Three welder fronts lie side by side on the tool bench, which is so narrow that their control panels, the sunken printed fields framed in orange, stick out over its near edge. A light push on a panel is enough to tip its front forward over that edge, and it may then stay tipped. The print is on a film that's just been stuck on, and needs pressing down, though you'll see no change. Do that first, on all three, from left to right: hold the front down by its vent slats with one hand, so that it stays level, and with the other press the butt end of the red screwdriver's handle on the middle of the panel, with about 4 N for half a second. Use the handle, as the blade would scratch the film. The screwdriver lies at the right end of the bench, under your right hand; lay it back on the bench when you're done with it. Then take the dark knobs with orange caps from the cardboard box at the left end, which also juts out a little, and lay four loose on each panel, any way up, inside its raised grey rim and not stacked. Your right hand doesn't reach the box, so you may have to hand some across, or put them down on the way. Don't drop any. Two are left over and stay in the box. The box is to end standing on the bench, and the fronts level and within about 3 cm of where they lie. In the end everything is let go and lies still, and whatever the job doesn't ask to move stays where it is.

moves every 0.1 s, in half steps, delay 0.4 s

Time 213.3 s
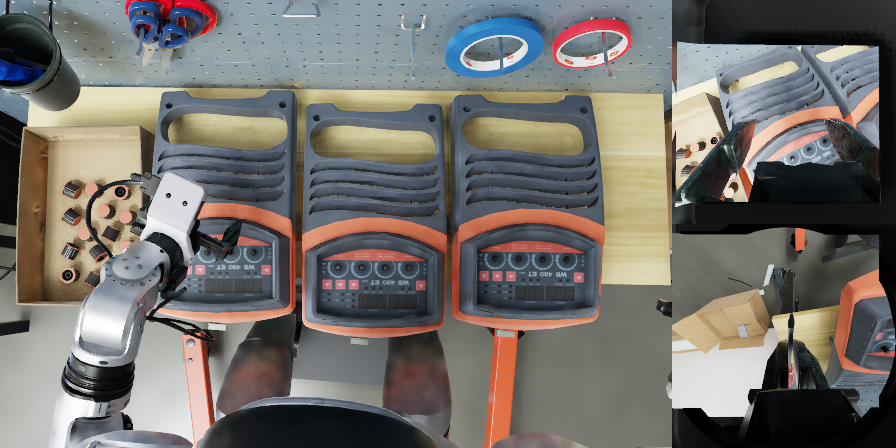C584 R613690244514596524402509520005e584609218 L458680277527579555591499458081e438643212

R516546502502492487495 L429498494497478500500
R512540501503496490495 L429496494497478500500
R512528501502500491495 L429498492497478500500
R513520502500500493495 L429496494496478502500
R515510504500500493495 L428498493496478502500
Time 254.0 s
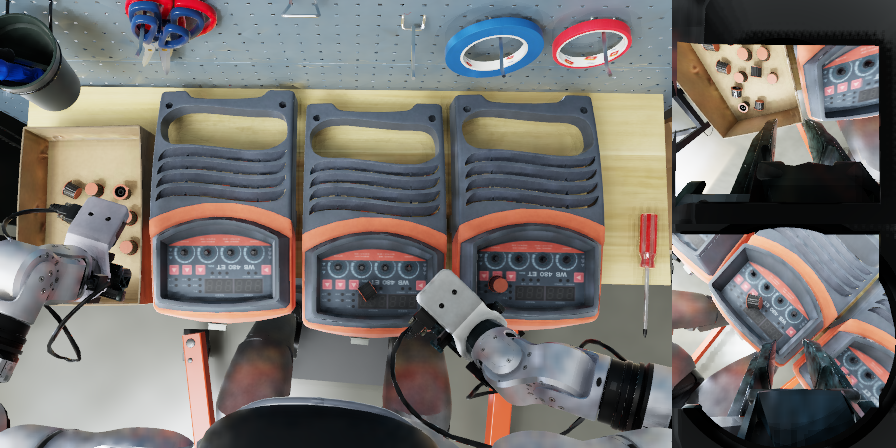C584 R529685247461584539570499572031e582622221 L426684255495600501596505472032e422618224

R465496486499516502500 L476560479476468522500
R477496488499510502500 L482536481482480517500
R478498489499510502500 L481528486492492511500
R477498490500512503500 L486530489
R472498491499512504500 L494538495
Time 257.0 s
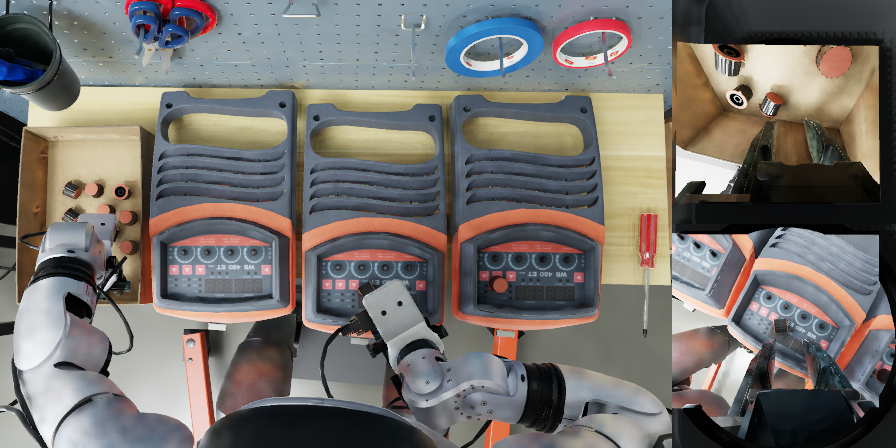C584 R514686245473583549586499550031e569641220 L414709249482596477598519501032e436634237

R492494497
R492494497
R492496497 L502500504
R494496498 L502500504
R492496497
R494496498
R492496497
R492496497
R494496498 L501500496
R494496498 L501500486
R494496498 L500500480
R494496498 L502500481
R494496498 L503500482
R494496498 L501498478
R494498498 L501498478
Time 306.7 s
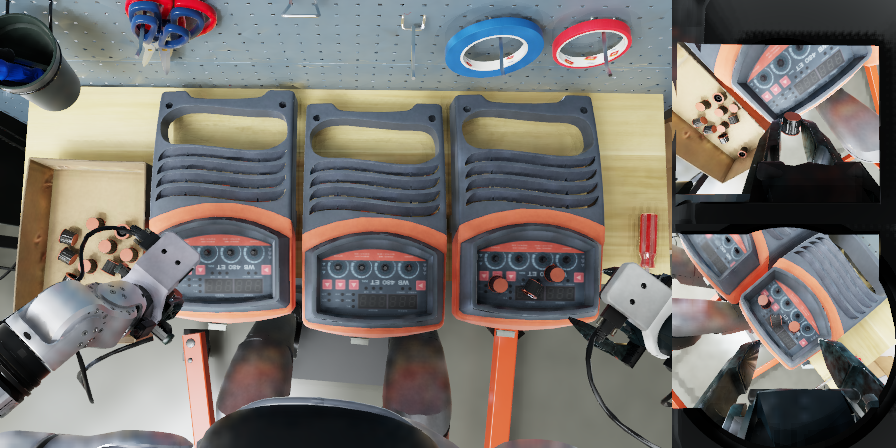C584 R576676248457585532561501580069e583597216 L449683249510599508577498436022e422614223

L574498488501514496500
L574498485498512496500
L574498488500512497500
L573498490501512496500
L573498490501512496500
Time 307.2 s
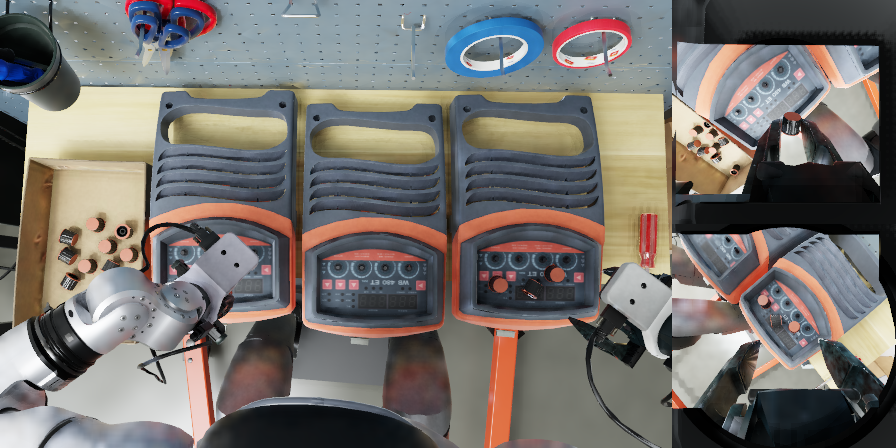C584 R576676248457585532561501580069e583597216 L466683249514598511571498430022e427627228

L577498490501512496500
L573496492501512496500
L569498492501510498500e544502551
L564500491501510498500
L561500486500510497500
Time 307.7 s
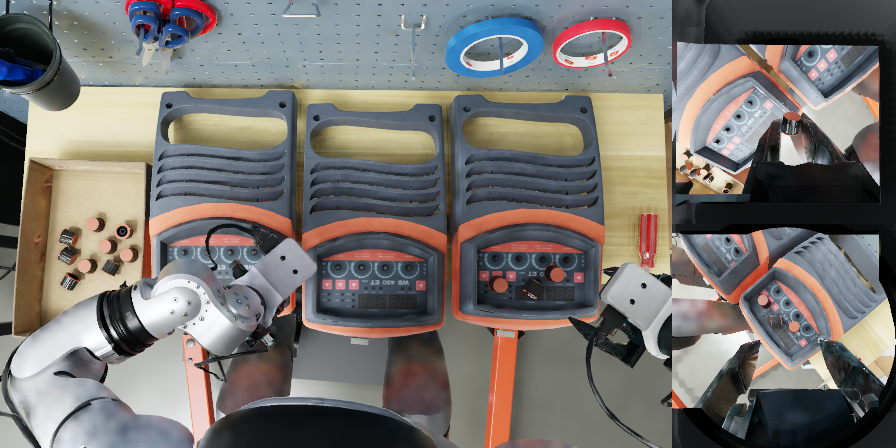C584 R576676248457585532561501580069e583597216 L481683249517598513566498425022e436635235

L542500487497508498500
L535496494500506497500
L534496495500506497500
L534494495501506496500
L527494498501506498500
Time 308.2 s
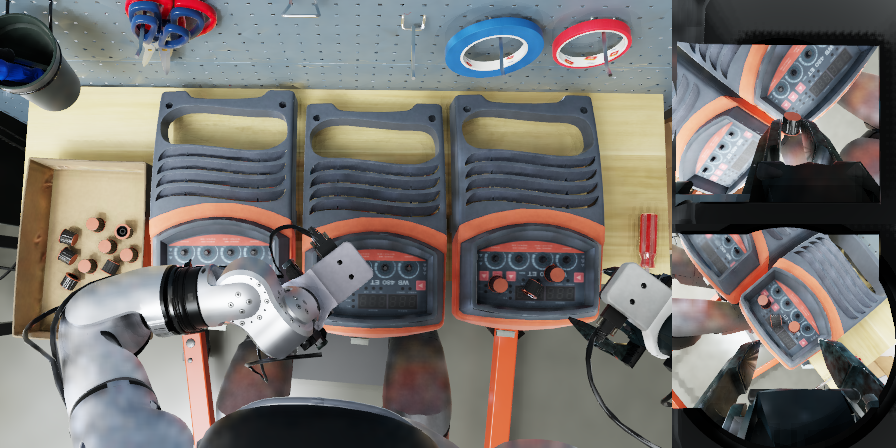C584 R576676248457585532561501580069e583597216 L495683249520597514561499421022e446637244

L524492498502506497500
L524492498502506497500
L522492497501506496500
L524494498501506496500
L517494498501506498500e512492514
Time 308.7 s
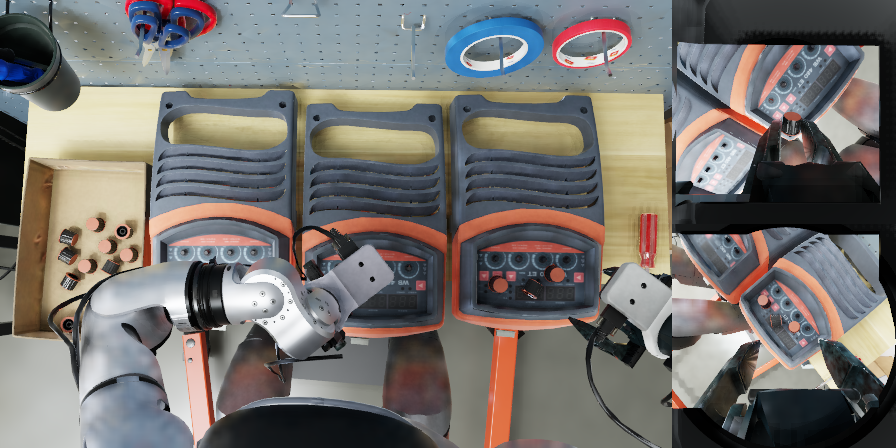C584 R576676248457585532561501580069e583597216 L501683249521597514559499419022e451638246

L514494498e509492512
L511492496
L508494493
L509492494
L508492496
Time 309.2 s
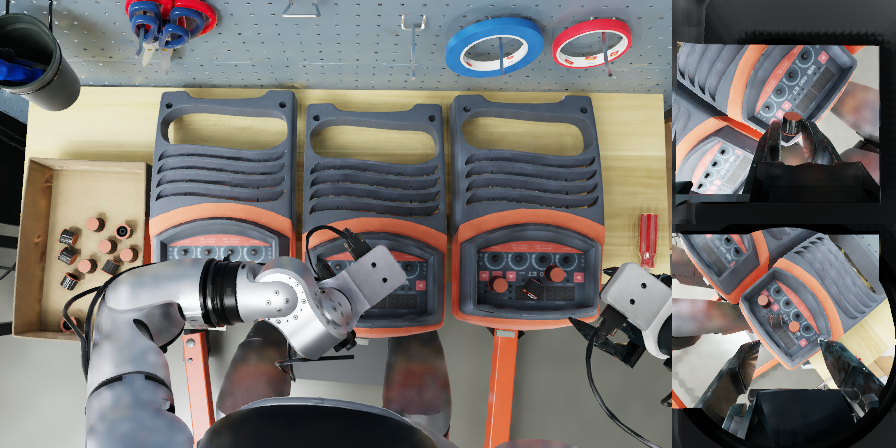C584 R576676248457585532561501580069e583597216 L504683250520597516557501418022e454638247

L509492494
L509492494
L509492494
L509492494
L509492494
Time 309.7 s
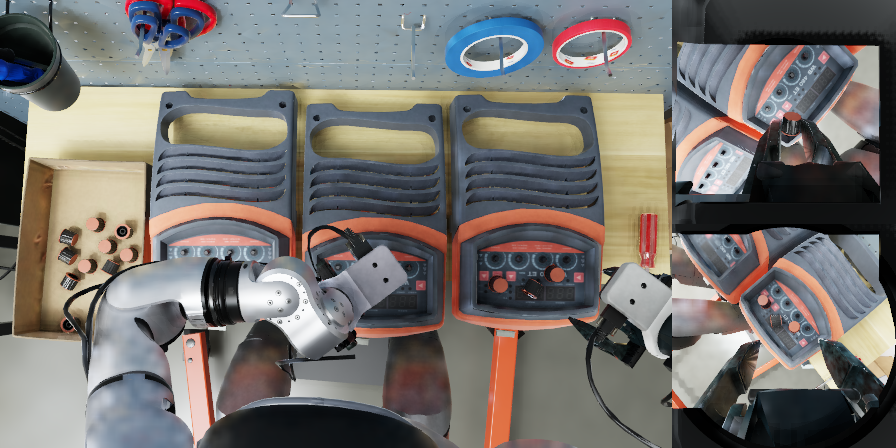C584 R576676248457585532561501580069e583597216 L504683250520597515557501418022e454638248

L508494496
L505494496
L504496498
L502496497
L502498497e498494506
Le497492508
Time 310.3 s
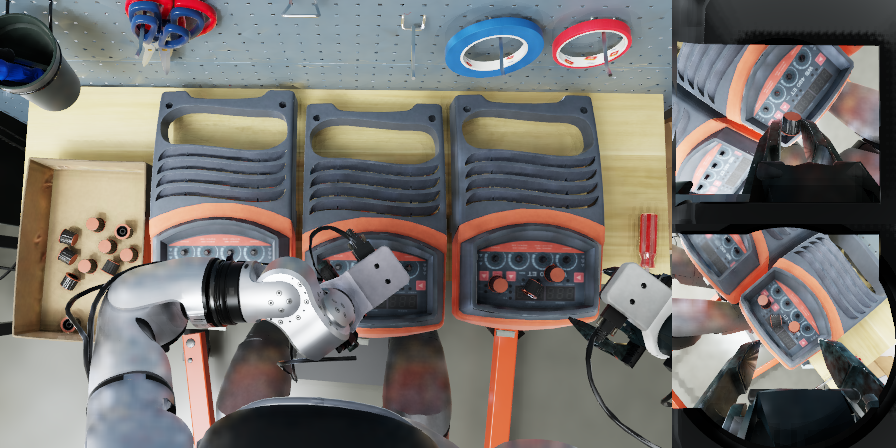C584 R576676248457585532561501580069e583597216 L504683249521597515557500418021e455638248

hold
hold
hold
hold
hold
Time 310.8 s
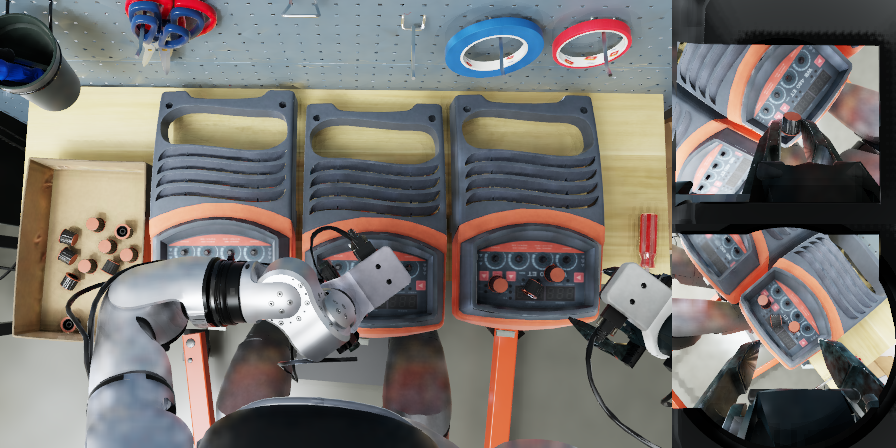C584 R576676248457585532561501580069e583597216 L505683249522596515557500417021e455638248

hold
hold
L522518504
L541538508
L534546511
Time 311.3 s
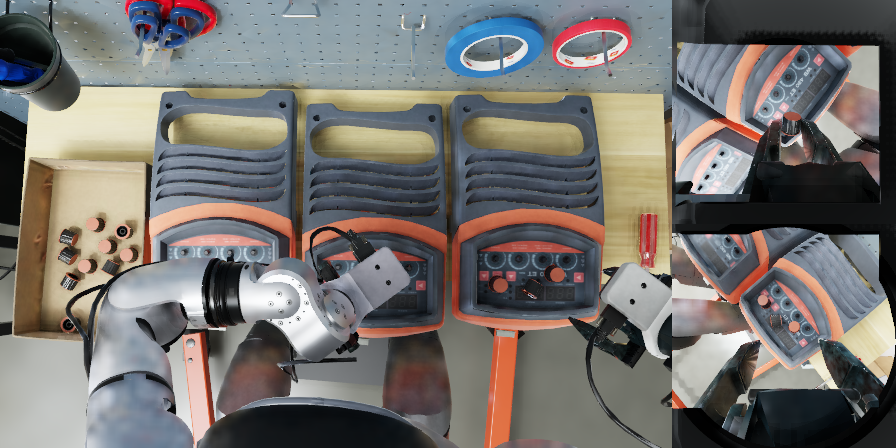C584 R576676248457585532561501580069e583597216 L505683249522596515556500417021e455639248

L510542513
L500532507
L500524503e502514481
L502518501e502514481
L502514504
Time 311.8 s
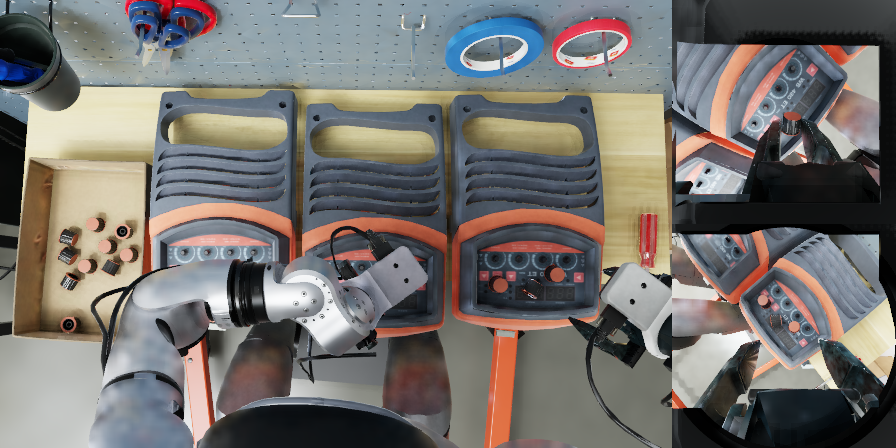C584 R576676248457585532561501580069e583597216 L510688249522597513556498417021e460641247

L501506508
L500504503
L503500500501500498514
L503500500501500498512
L502500501501500498507
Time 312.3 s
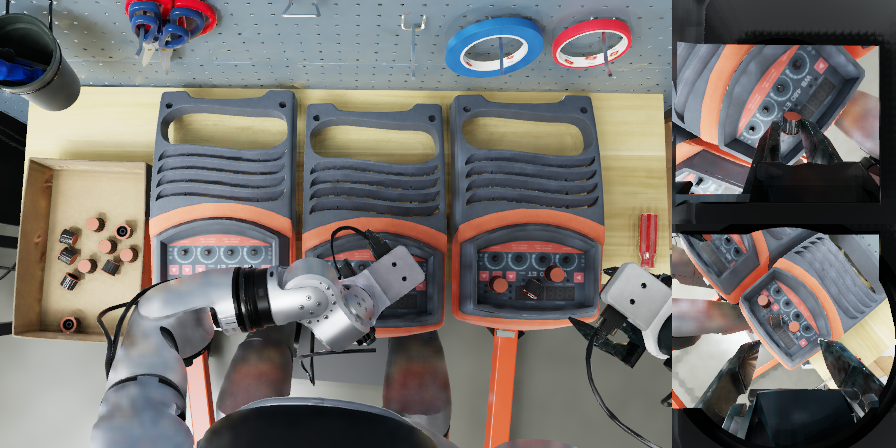C584 R576676248457585532561501580069e583597216 L510693250521597514556499417021e460643244

hold
hold
hold
R481502498500504500495 L500490500
R464506495502508501495 L500480500
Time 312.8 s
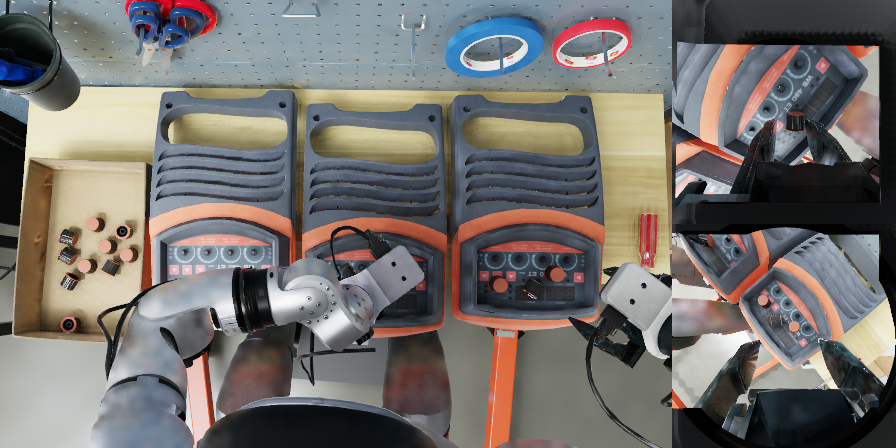C584 R576676248457585532561501580069e583597216 L510693250522597514556499417033e460643244

R446508492500508503493 L498468499
R443510490499508502493 L498462496
R448510489497508500493 L470464503500498500505
R453508490499508502493 L444470508501496498505e447494490
R462504494499506502493 L440476510e442492487
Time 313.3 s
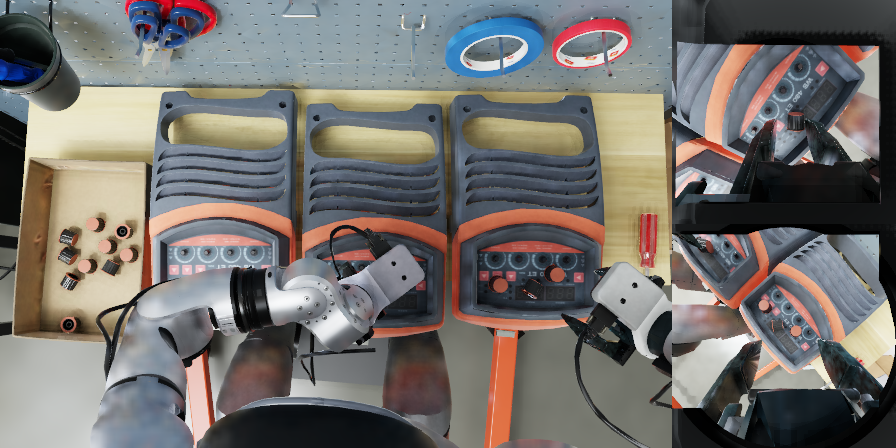C584 R571676248458584535564499577063e583596217 L510691250522596515557500418033e459642244

R459504494499504502493 L442482511501494496500
R456506495499504502493 L435488514504490495500
R458506496500504503493 L436494512502488497500
R458506493500504503493 L440494517505488494500
R456504495502506501493 L434494518505488494500
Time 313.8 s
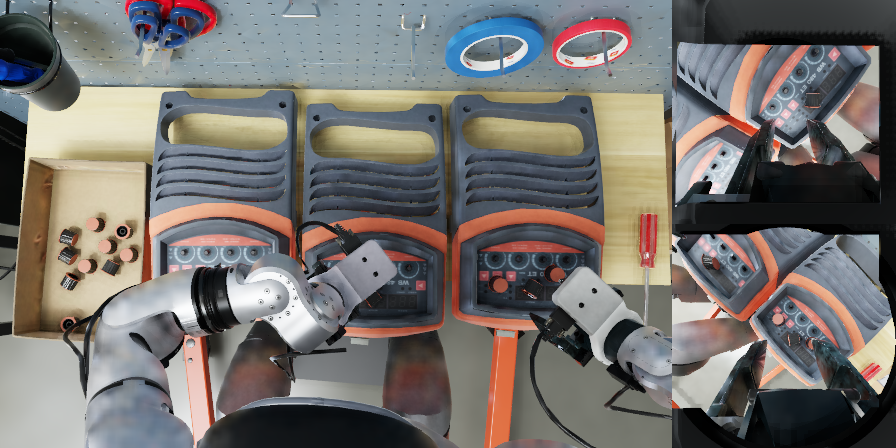C584 R563678247461584536568500573051e583596217 L500685251521596516560500420037e451641243

R456504495500504503493 L437496518505488496500
R456504495500504503494 L440494520506488495500
R456504495500504503500 L434496521506486495500
R458502493500504503500 L434496521507486498500
R458502493500504503500 L440494523508486496500
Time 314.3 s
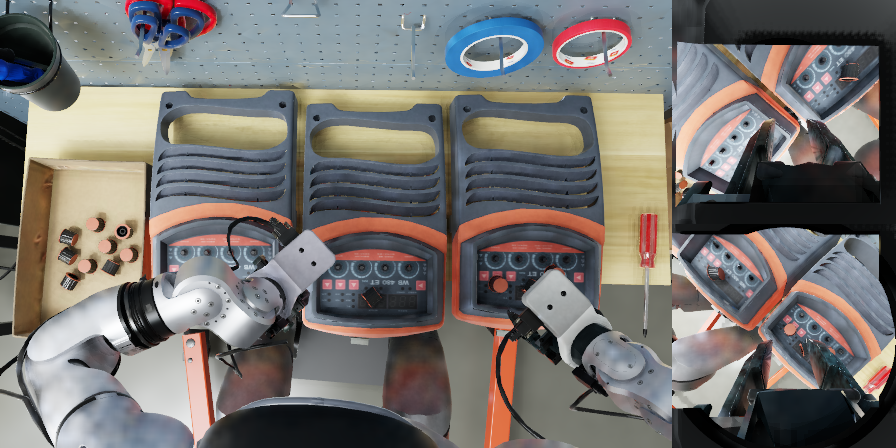C584 R555679246463584539572500570037e584598216 L482685254521596519568500427037e436634235

R455502494500506503500 L433494522506486495500
R456502495500506503500 L435496524508486496500
R456502495499506502500 L435496526508486496500
R455502494500506503500 L427498528508484496500
R456500492 L426498525506486499500
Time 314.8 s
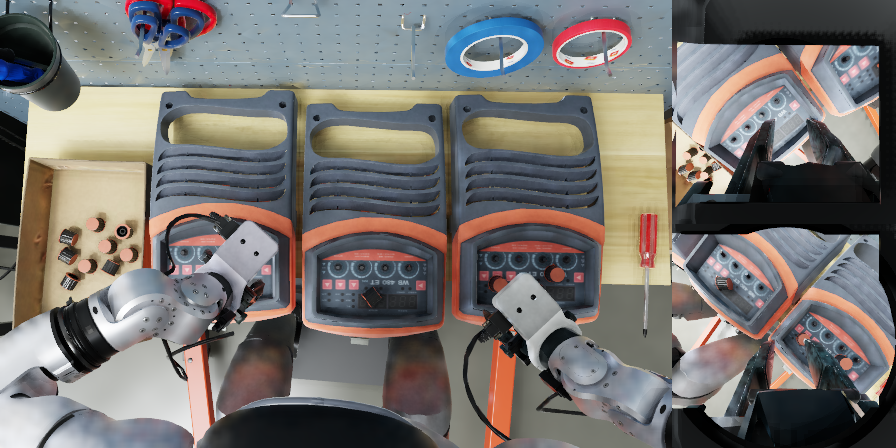C584 R547680246464584541575499566034e584603216 L467685256520595523576499435037e426624228

R456500492499504504500 L427496528508486499500
R456500492498504503500 L421496528508484499500
R457502490498504503500 L424498525507484500500e495474484
R457502490499504502500 L423496530508486499500e497480488
R454502488500506503500 L417494530507484500500
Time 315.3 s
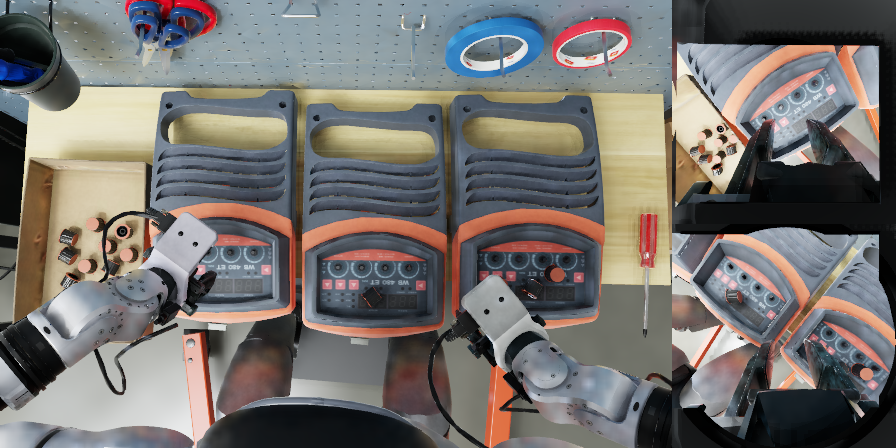C584 R539682246466583544578498563034e584611217 L453685259521594527582499443037e421614223

R457500488 L418494529508486503500
R458500489498504503500 L416496525506486502500
R454500491498504503500 L410496523506484502500
R456498489499504504500 L412496521505484504500
R454500488500504503500 L416510519506482502500
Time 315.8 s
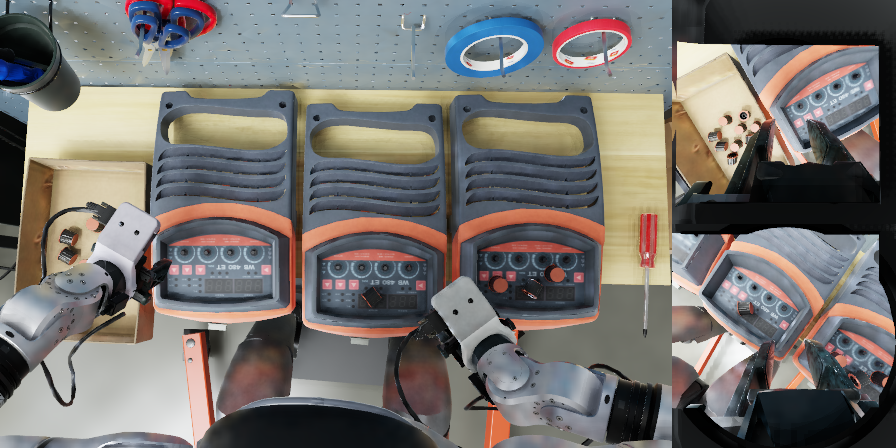C584 R531683245468583546581498558034e582621217 L438685263519593533588498452037e420609220

R451500488500506503500 L421524518506482502500
R460500490 L435524514505486504500
R467500490499504502500 L452532504500490507500
R464500491499504502500 L468536499498490506500
R459498492499504504500 L477540498499490504500
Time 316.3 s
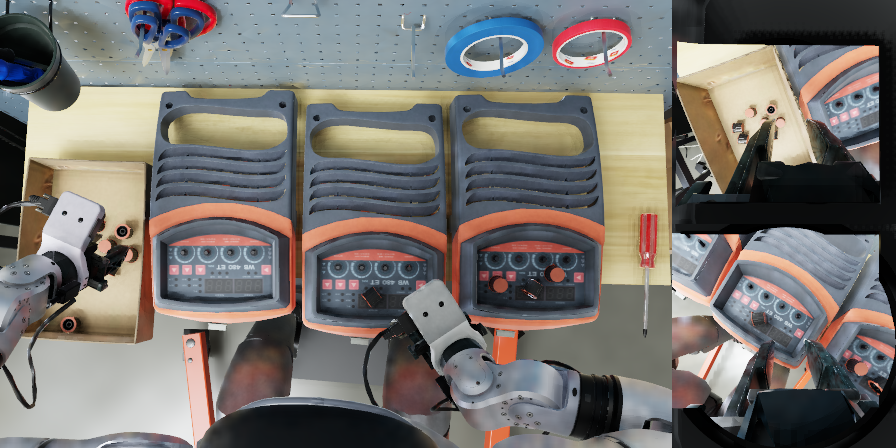C584 R524684245470582548584499554034e578630218 L425686266519591538592497462037e420610220

R475498494 L476524495498494506500
R481498496 L480518497500496507500
R481498496 L480516500501496506500
R480496497 L483520500499496504500
R481496496 L481516498499496504500
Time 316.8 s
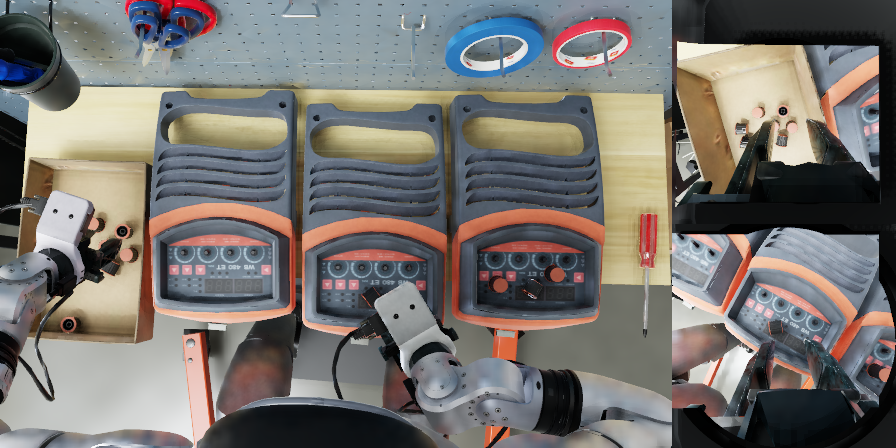C584 R517685244473583549587498550034e572639219 L420695268516590540595497469037e422620221

R481496496 L482516497499496504500
R481496496 L482516497499496504500
R482496497 L483514500501496506500
R482494497 L482510497499496504500
R484494495 L482504497499498504500
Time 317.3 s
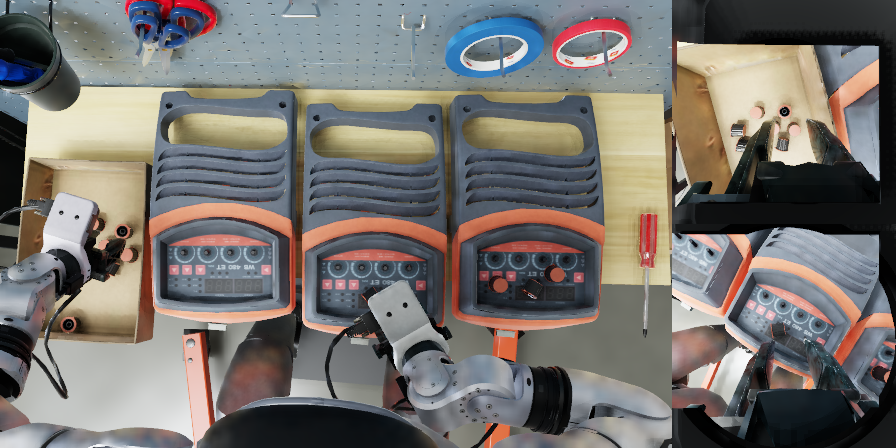C584 R516686245473583549587498550034e571640219 L420698268516590541595497470037e424623221

R485492494 L482500497
R486492495 L485498496
R486492495 L487498498
R485492494501498506500 L487500498
R485492494501498506500 L485500496
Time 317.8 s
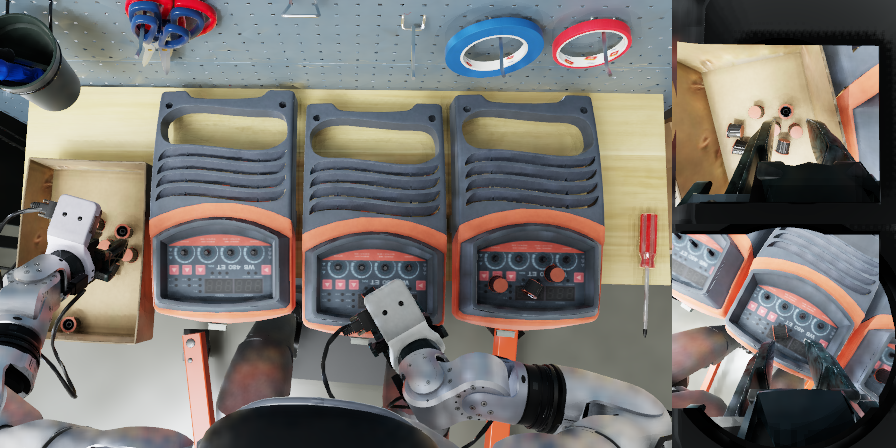C584 R515686245474583549587498550034e570641220 L419701268515590542596497472037e425626222

R486492495 L485500496
R486492495 L485498496
R486492495 L485498496
R486492495 L485498496
R486492495 L485500496
R486492495 L485500496
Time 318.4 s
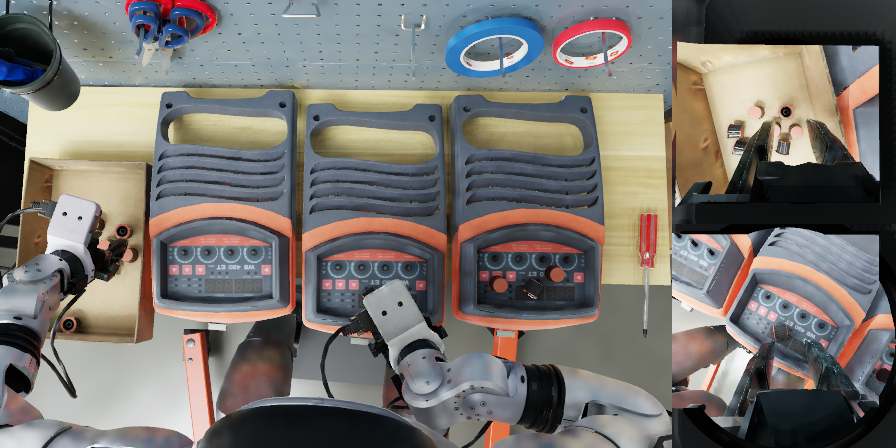C584 R515686245474583549587498550034e569641220 L419701269515590542596497472037e425626222

R486492495 L485498496
R491492496 L487498498
R492494497 L487498498
R494494498 L485498496
R494496498 L485498496
R494496498 L485498496
R494496498 L485498496
R494496498 L485498496
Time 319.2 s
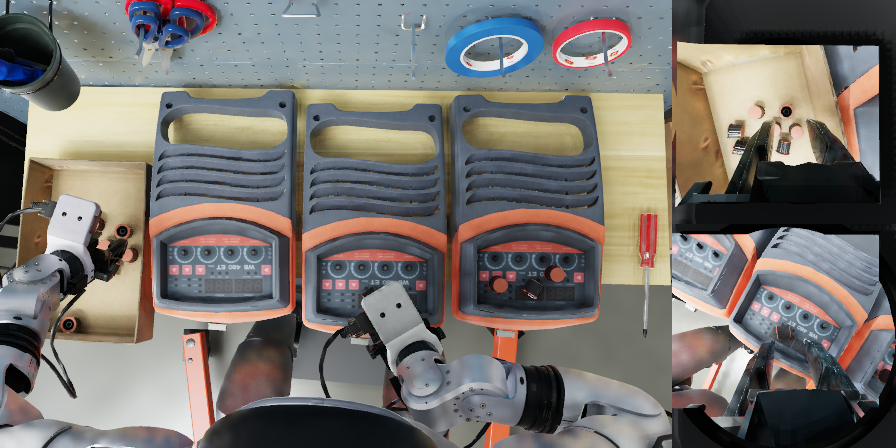C584 R514686245472583549586499550034e569642220 L419701269515590542596497472037e425626222

R496496499 L487500498
R494496498 L490500497
R496496499 L492500497
R497496498
R497496498
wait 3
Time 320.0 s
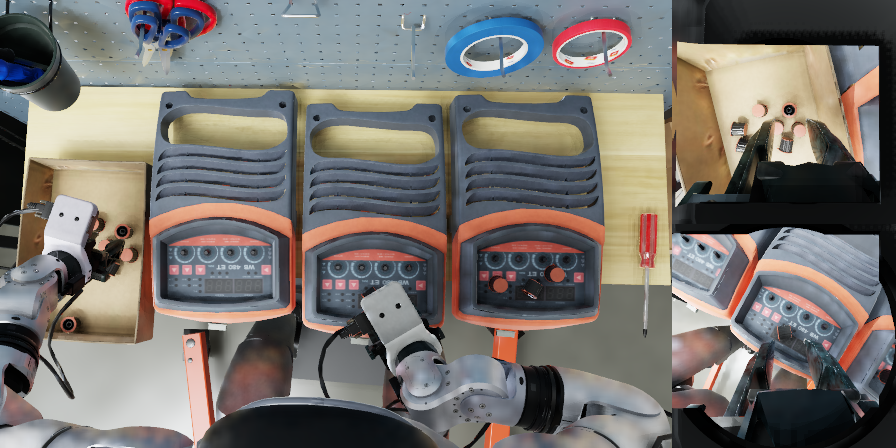C584 R513686245472582549586499551034e569642220 L418701268514590542596498472037e425626222

R490514503 L501520506
R481530508 L504540511
R483536512 L505544514
R490532513 L501538508
R495524514 L500528507
R493518512 L501524506
R494514511 L502518504
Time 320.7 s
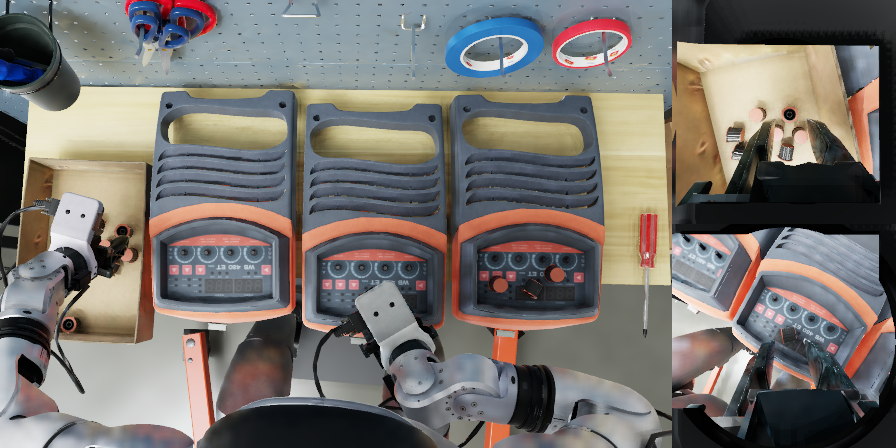C584 R511689245471582549586500550034e567643220 L419706270514590542596498473037e428630224

R496512509 L502516504
R498506506 L502510504
R499502504 L503506502
R499500502500500500495 L504502501500500500495
R499500504500500500495 L510502503500502500495
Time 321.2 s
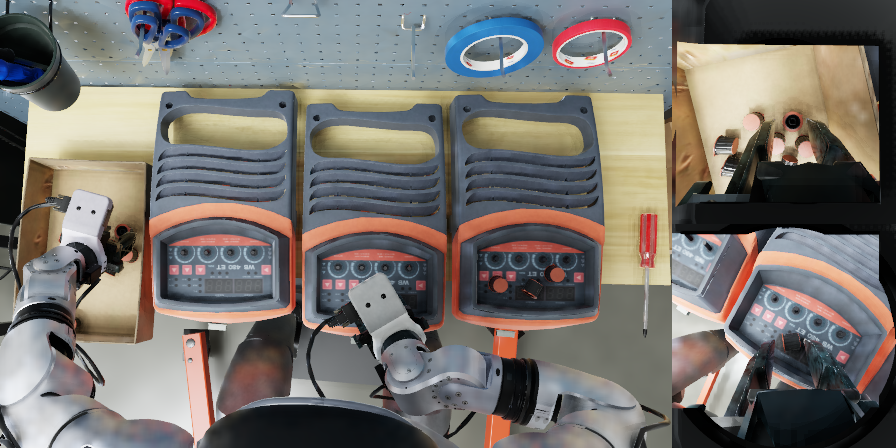C584 R510693247472582549586499550034e565645220 L419710272513590542596499473037e432635229

R499500504500500500493 L509502502498502499493
R499500502499500502493 L504502501500500500493
R499500502500500500493 L503502500500500500493
R499500502500500500493 L503500502500500500493
R499500502500500500493 L505500504500500500493
